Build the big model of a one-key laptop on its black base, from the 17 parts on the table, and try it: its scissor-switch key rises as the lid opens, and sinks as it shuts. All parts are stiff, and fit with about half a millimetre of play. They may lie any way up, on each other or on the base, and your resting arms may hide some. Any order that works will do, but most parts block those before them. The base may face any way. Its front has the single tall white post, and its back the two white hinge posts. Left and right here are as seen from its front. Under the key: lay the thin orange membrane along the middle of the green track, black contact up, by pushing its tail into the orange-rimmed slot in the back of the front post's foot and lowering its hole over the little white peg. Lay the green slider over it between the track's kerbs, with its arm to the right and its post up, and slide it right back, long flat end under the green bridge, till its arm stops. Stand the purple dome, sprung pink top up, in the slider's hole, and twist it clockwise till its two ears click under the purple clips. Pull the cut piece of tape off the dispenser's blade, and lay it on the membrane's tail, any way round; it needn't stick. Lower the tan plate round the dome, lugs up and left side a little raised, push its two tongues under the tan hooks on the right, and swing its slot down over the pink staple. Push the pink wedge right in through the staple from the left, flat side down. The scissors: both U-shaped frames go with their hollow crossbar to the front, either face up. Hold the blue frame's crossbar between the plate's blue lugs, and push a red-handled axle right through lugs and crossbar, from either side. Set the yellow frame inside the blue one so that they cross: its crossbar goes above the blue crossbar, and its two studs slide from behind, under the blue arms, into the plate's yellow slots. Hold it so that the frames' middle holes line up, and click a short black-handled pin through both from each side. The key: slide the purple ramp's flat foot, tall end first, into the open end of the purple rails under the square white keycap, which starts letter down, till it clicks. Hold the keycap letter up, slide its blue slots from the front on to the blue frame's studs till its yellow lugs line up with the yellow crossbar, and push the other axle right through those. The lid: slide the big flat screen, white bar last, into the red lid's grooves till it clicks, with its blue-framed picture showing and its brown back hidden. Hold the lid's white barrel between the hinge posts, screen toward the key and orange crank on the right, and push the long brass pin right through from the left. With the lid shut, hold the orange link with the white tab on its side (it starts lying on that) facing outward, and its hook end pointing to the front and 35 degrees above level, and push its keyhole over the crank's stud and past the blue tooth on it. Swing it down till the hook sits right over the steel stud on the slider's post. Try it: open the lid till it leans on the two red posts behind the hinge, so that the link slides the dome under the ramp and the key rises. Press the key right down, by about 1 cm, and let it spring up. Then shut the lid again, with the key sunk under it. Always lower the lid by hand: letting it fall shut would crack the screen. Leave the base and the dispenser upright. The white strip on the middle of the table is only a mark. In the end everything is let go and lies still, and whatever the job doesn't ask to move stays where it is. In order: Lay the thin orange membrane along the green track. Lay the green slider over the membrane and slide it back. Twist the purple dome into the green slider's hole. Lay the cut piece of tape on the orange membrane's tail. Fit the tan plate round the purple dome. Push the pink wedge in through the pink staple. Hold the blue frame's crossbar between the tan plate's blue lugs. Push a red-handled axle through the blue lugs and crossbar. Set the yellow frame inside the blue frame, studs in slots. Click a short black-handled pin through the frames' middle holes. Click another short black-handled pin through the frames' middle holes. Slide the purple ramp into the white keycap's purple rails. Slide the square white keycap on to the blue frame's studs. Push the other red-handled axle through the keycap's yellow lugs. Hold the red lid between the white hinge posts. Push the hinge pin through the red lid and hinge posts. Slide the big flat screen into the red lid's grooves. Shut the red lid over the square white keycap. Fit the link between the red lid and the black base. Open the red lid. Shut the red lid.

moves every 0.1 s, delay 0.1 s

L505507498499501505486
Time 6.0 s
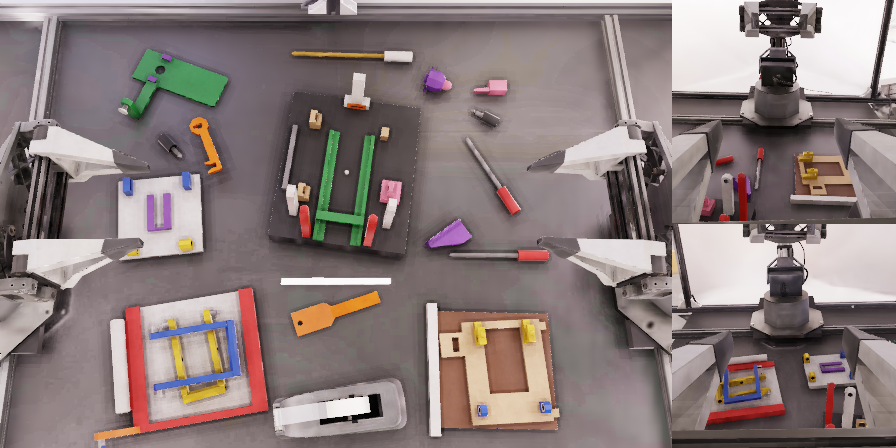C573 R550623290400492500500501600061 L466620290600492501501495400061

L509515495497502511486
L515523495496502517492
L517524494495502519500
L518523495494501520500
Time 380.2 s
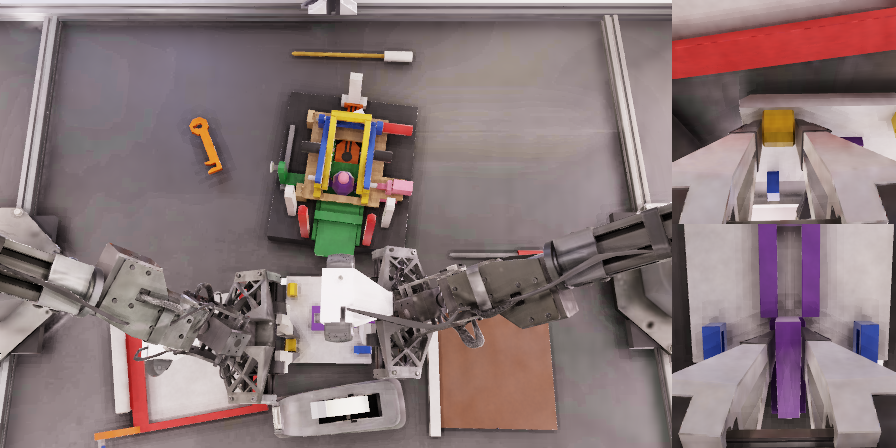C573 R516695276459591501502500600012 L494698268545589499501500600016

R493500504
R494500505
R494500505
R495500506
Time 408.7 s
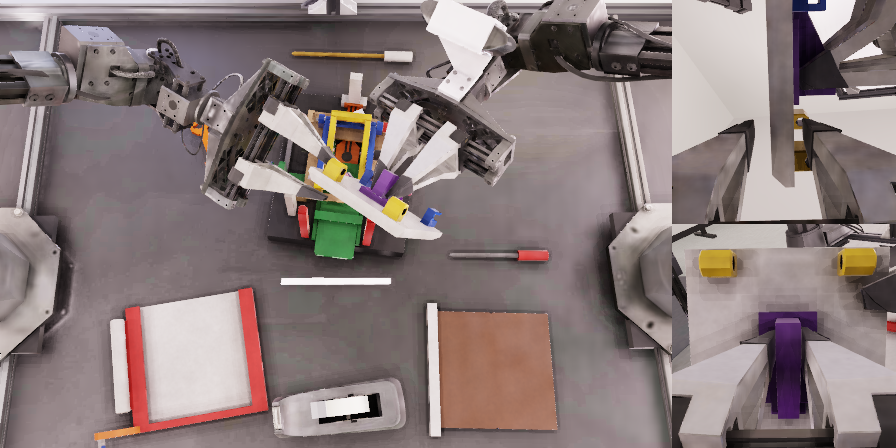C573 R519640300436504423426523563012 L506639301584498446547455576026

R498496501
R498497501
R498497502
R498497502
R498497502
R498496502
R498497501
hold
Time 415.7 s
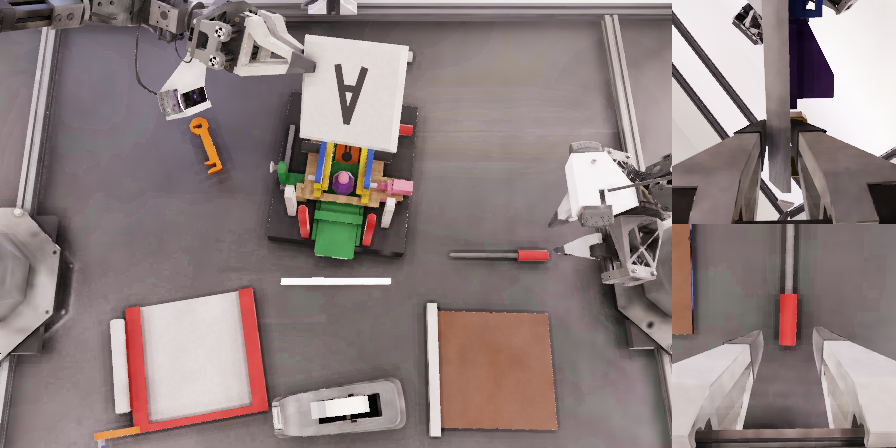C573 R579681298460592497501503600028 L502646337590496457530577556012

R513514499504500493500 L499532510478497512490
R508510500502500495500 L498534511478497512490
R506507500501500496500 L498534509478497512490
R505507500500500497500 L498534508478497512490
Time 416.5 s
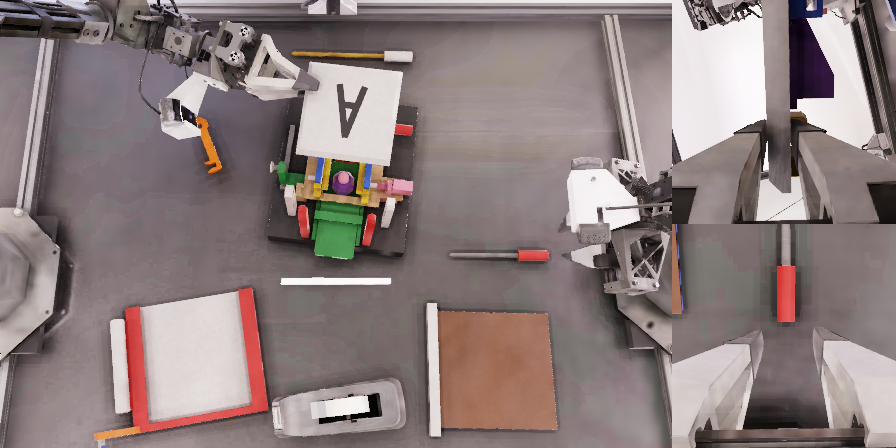C573 R581683298464593501501500600028 L502663340592499461510598520012

R504507500 L498517506490498506490
R504507500 L498515506491498505490
R504507500 L498513506491498504490
R504507501 L498514505492498504490
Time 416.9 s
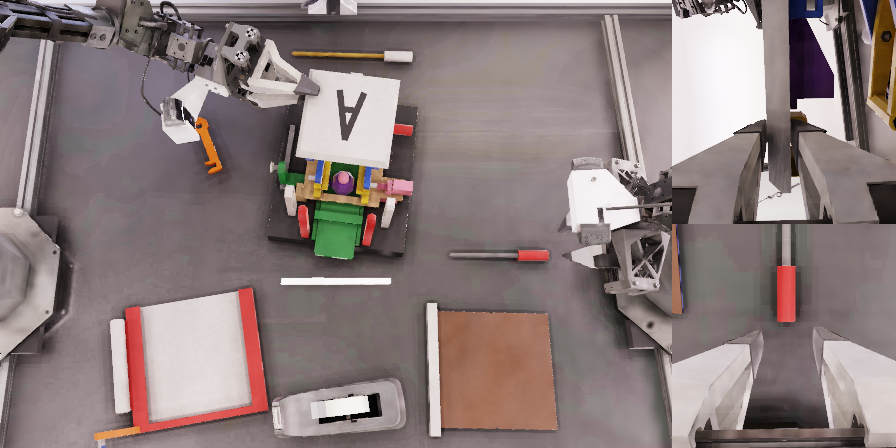C573 R581683298464593501501500600028 L502667341592500462504599510012

R504507501 L498513506492498504490
R504507500500500497500 L497513506492498504490
R504507500 L498509504494499503490
R504507501500500497500 L499506503497500502490
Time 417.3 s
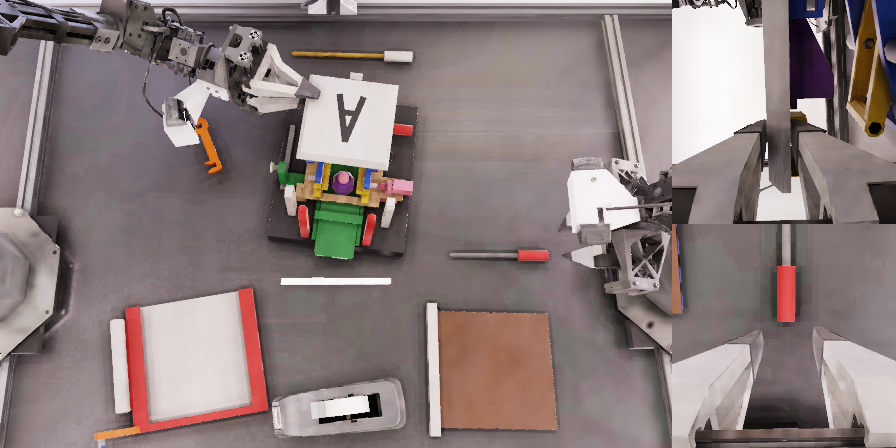C573 R581683298464593501501500600028 L502669341593500462501600504012

R504507500 L499504502
R504507500500500497500 L499504503
R505507501500500497500 L499503503
R504507500 L499504503
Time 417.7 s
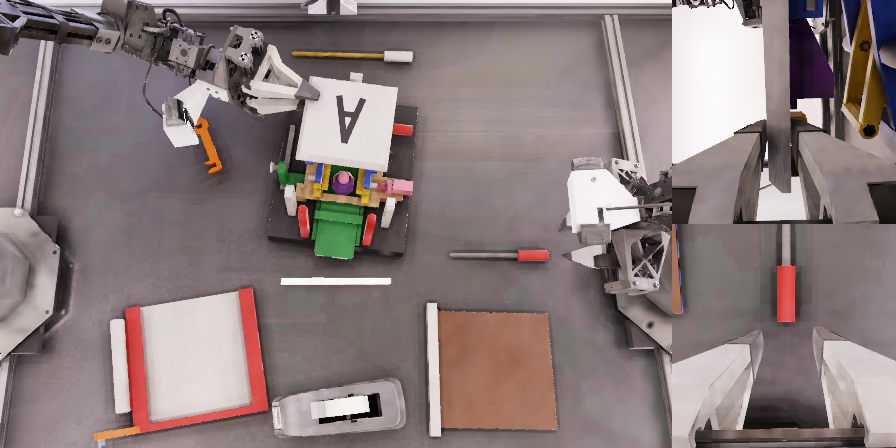C573 R581683298464593501501499600028 L502670341592501462501600504012

R504507500 L499503503
R504507500500500497500 L499503503
R504507500 L499503503
R504507500500500497500 L499503503
R504507500 L499504503
R504507500500500497500 L499504502
R503506500 L499503503
R503506500 L499503502
R503506500 L499503503
R503506500 L499503503
R503505500 L499504503
R503505500 L499503503
R503506500 L499503504
R503506499 L499503503
R503505500 L499503503
R503505500 L499503503
R503516498499500496500 L502508503497499504490
R503526496498501495500 L505513504496499507490
R500536496498501495500 L507514503497500508490
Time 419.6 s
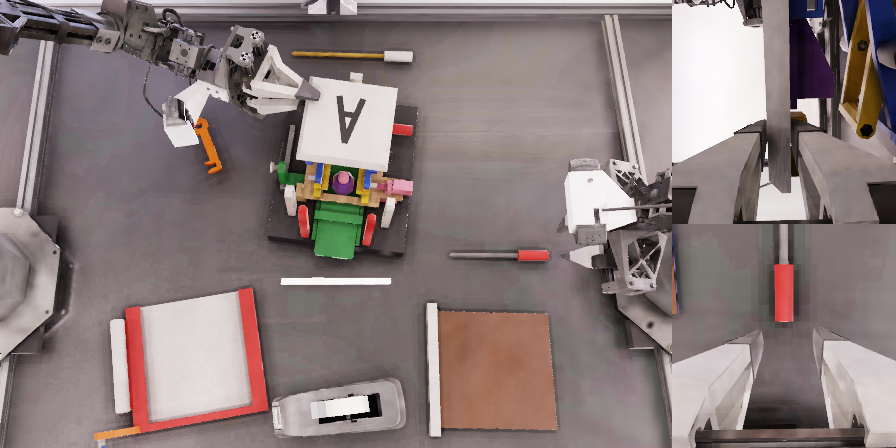C573 R581686298466594501502500600028 L502671342593503462497600502012

R497537497499501497500 L506512502497500508490
R497529498 L504510501498500506490
R498524498 L503507501498500503490
R499522498 L502504501
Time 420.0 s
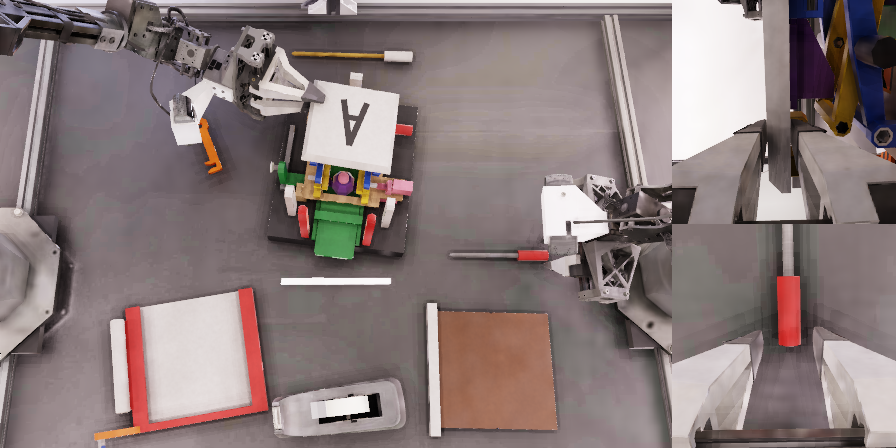C573 R578696297466594501504501600028 L503674342592508463491600500012

R500519498 L502503500
R501516499 L501503500
R502515499 L501503500
R502514499 L501503500
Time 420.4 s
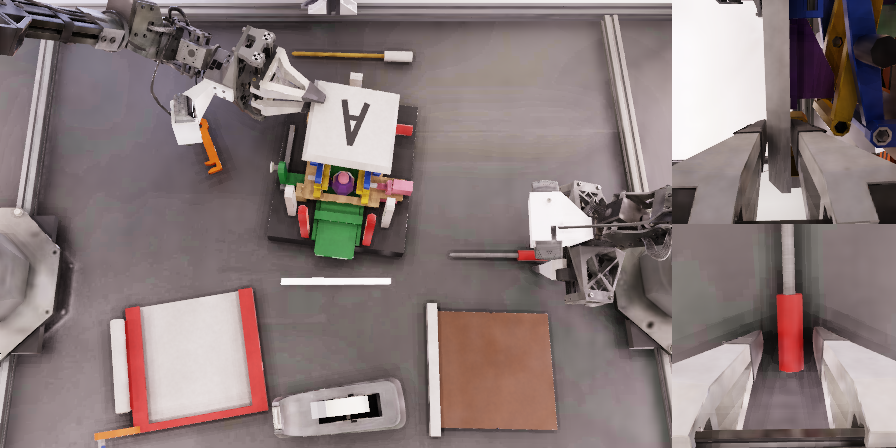C573 R577700297466594501504501600028 L503674342592508463491600500012

R504511498 L501503501
R500500500500500500500 L500500500500500500490
R500500500 L500500500
R503497499
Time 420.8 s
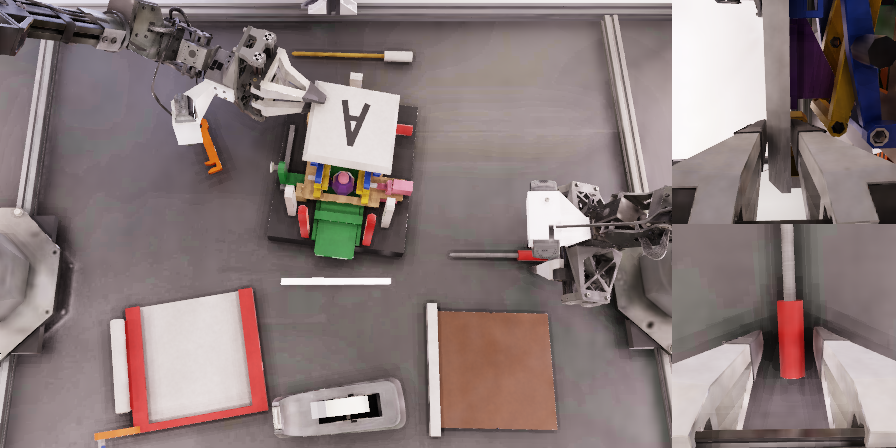C573 R576700297465594500506502600028 L503674342592509462491600499012

R503498500
R503499500
R502501500
R502503500
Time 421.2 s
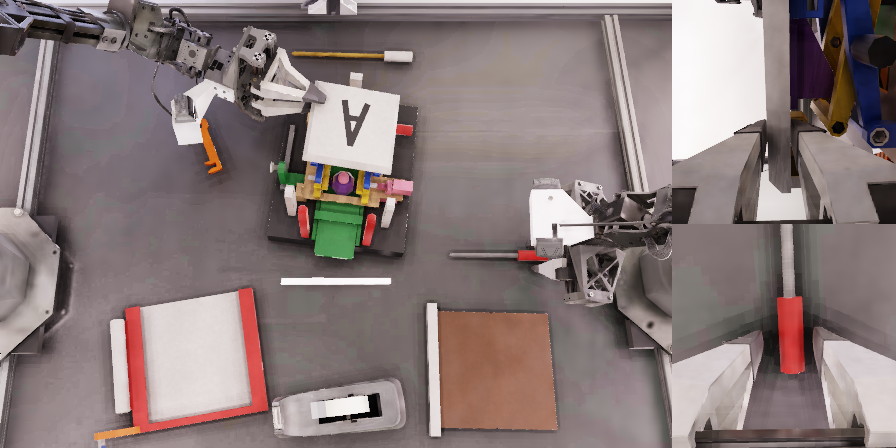C573 R577699297465594501506502600028 L503674342592509462491600500012

R501502500
R501502500
R503506500501497497500 L500505498499500500490
R503509500501496496500 L500510496498499501490
R503509500502496496500 L498509500
R500507501502496498500 L495508501498498501490
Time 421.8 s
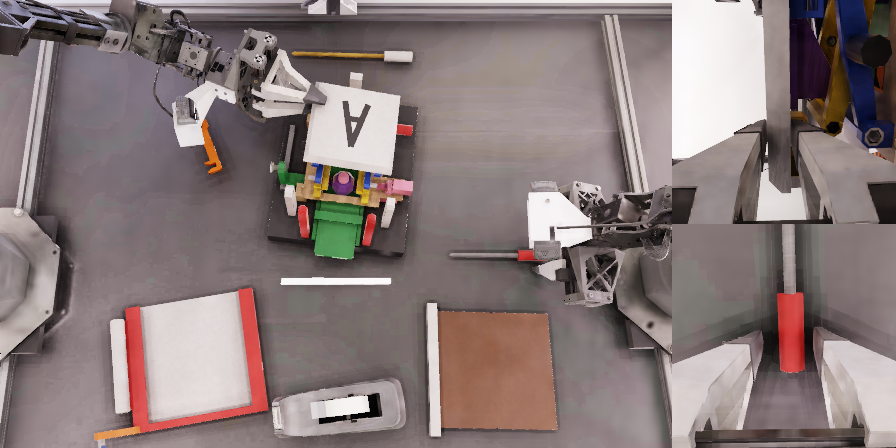C573 R577700297468595501504501600028 L504676342593508463491600500012

R500505501502497499500 L493508502498498500490
R502505500 L493507501499499498490
R503504499 L495506504499499496490
R503504499 L496506505499499495490
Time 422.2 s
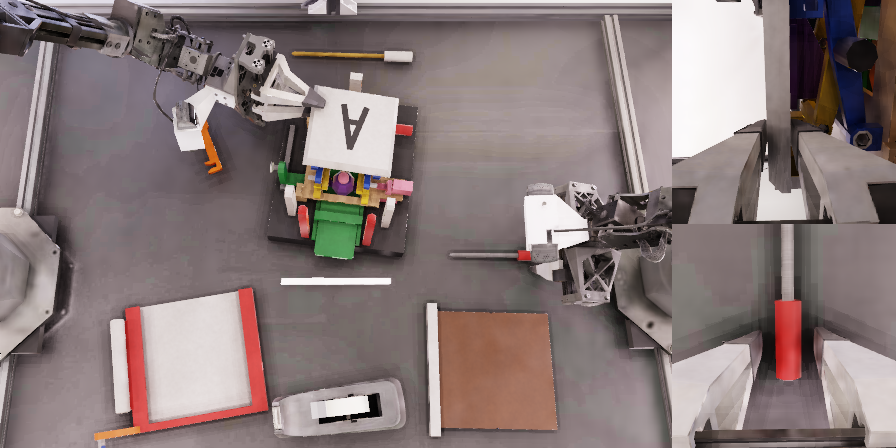C573 R576700298467594502503499600028 L503677342593505463494600499012

R503503499500500498500 L497508504499499495490
R503503499 L498510503500499495490
R503503500 L499509502
R503503500 L498508502
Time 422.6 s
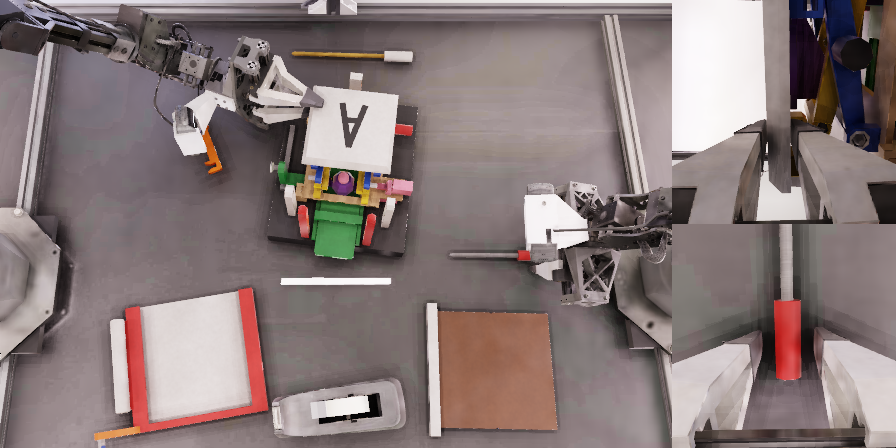C573 R576700298467594502503499600028 L503677342593497464502600497012

R503503499 L497507499
R502503499 L497507497501501502490
R503503499 L497507496501501503490
R502503500 L497507497
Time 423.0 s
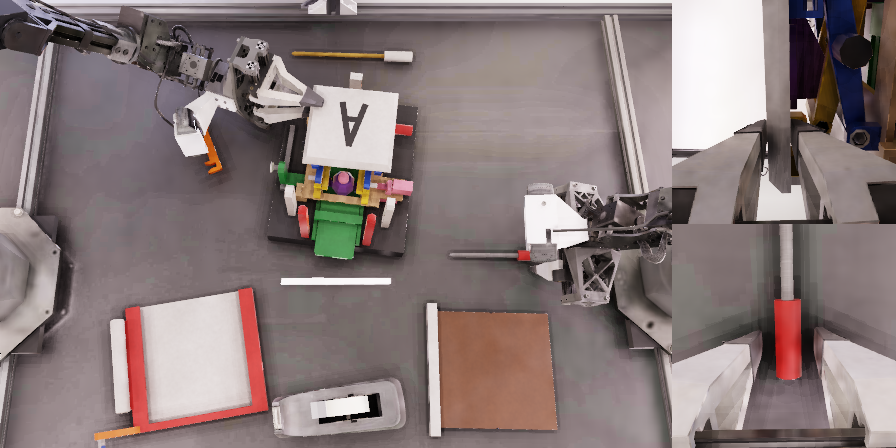C573 R576700298467594502503499600028 L503677342593497464502600497012

R502503500 L497507497
R502503500 L497507497
R502503500 L497506498
R502503499 L497506498
R503503499 L497506498
R503503500 L498507497
R502503500 L498506497
R502503500 L497507497
R502503499 L497507497
R502503500 L497507497
R503503500 L497507498
R503504500500500499472 L497506497502501505490
R504505501500500499472 L497504495503502509490
R504505501500500499485 L498502492503503510490
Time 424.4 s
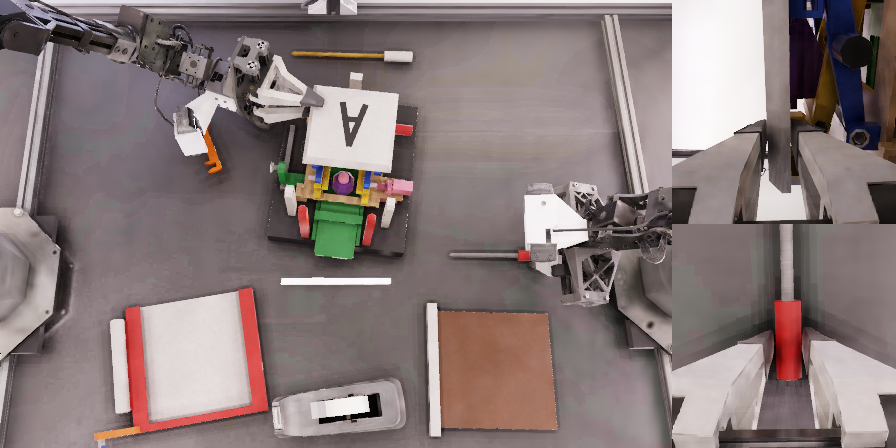C573 R576700298467594502503499600013 L503677342593500464499600498012

R505505500500500499488 L499499491503503509490
R505505500500500498489 L496500494501502507490
R506505500500500498489 L494500497501501506490
R506504500 L495497499500500503490
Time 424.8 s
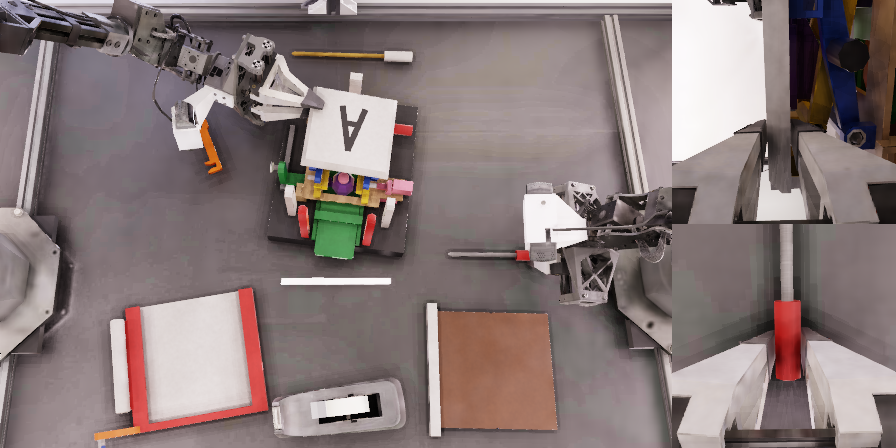C573 R576700298466594502504499600012 L503678341592509462490600501012

R504503500 L494496500
R502501500500499499490 L492497500500500501490
R502502499 L492497500
R502502500 L493498501
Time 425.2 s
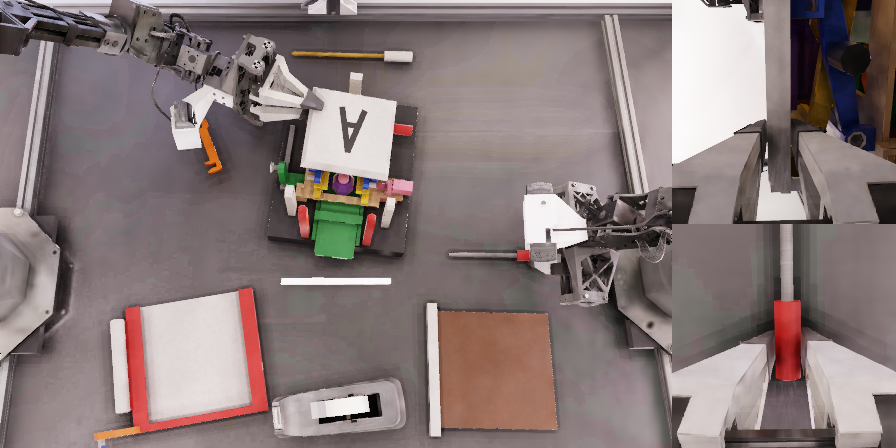C573 R576700298466594501503500600012 L503677341592510462489599501012

R502502500 L494498501
R502502501 L495497501499500500490
R502502500 L496497501
R502502501 L495498501
R502502501 L495498501
R502502501 L495498501
R501502501 L495499500
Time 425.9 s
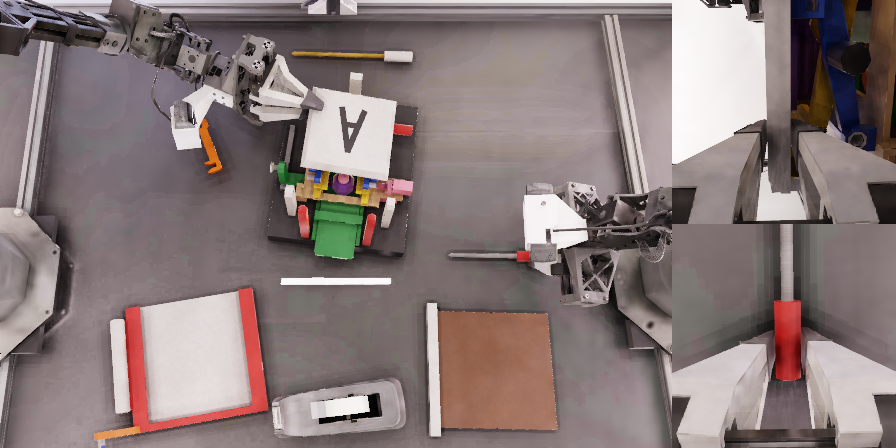C573 R576700297466594501503500600013 L503677341592510462489599501012

R502502501 L495498500
R502502500 L495499500
R502502501 L495498501
R501501501 L495498501
R502502500 L495498500
R502502501 L494498501
R502502500 L495498501
R502502500 L495498501
R502502501 L494499501
L495499501
R502502500 L495498501
R499495501501500501490 L494501501498499499490
R497489502 L493503502497499497490
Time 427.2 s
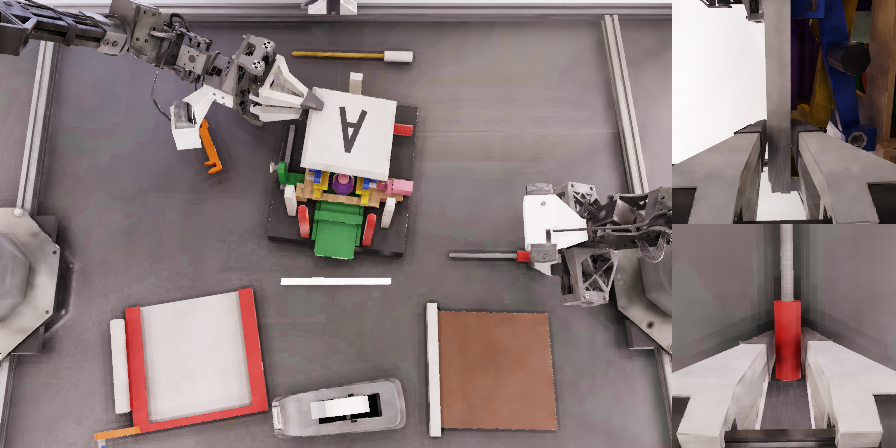C573 R576700298466594502503499600013 L503677341592510462490599501012

R496490501 L494503502497499498490
R497489501 L496504504498499497490
R498488501 L497503505498499497490
R498489501 L498502505499499497490
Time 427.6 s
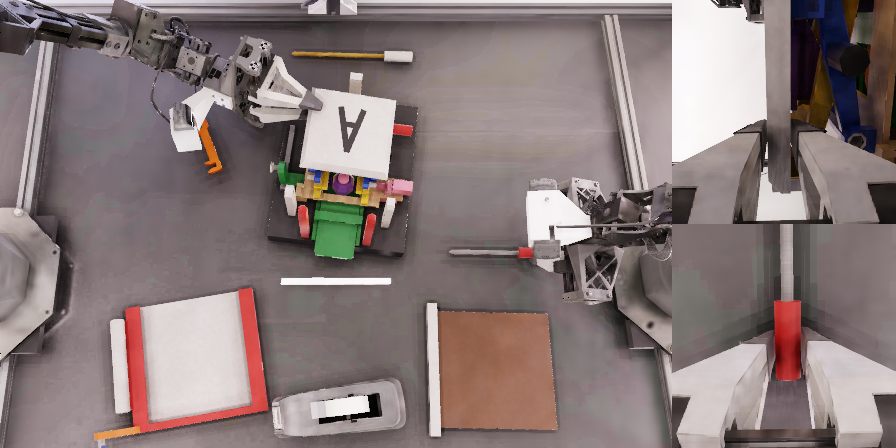C573 R576696298466594502503499600013 L502678341592505462494600499012

R498490501 L498502504499500497490
R498491500 L499503504
R498491501 L499502504498499497490
R498494501 L499501503
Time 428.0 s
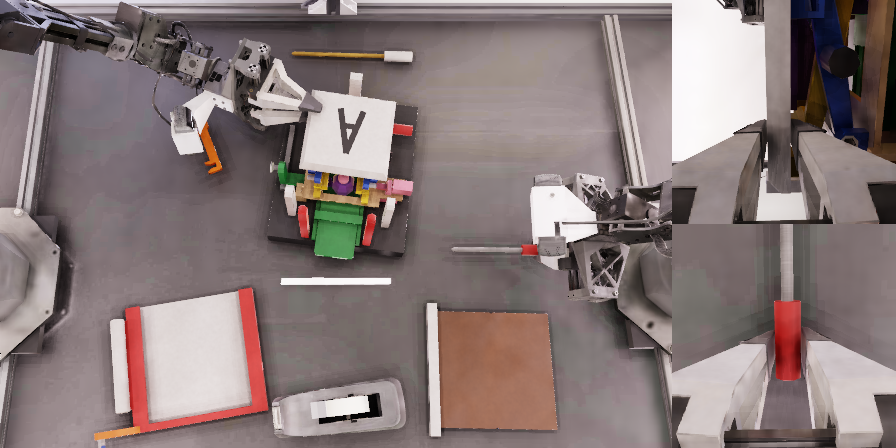C573 R576693298466594502503499600013 L502679341592502461497600498012

R497496500 L499500503
R499500500 L499500502
R501501500 L498501501499500501490
R502502499 L498500501
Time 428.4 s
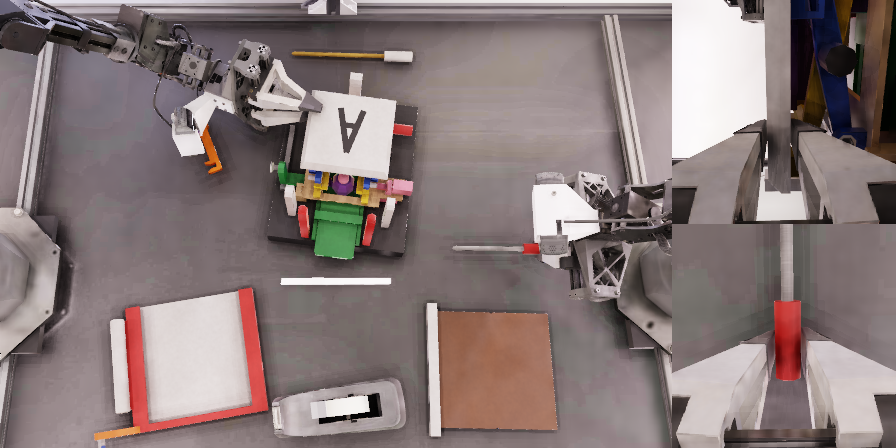C573 R576692298465594502503499600013 L502679341592501462498600498012

R502503499 L498499502
R503503499 L498500501
R503503499 L498500501
R503503499 L498499502
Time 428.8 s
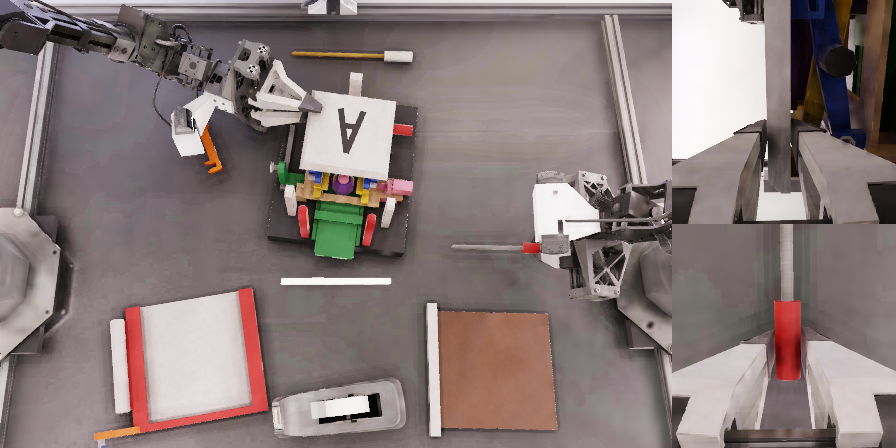C573 R575692298465593502503499600013 L502679341592501461497600497012

R503503499 L498500501
R503503499 L498499502
R503503499 L498500502
R503503499 L498499502
R503503499 L498499502
R503503499 L498499502
R503504499 L498500502
R503503499 L499499502
R503503499 L499499502
R500500507499500498490 L498498500
R498497514499502497490 L498498498501499499490
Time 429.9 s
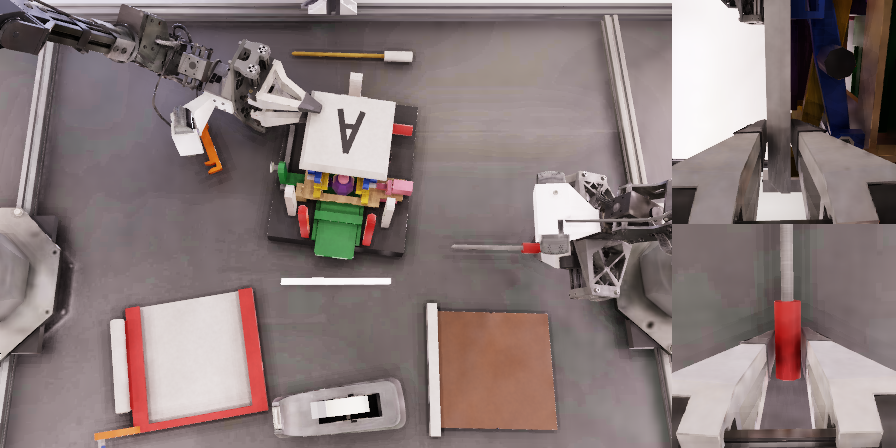C573 R576692298465594502501499600013 L502679341592501461497600497012

R494492527499505497490 L498500496
R490486535500505499490 L499501494500500499490
R492488530500504500490 L500501494
R492487530500504500490 L500501493
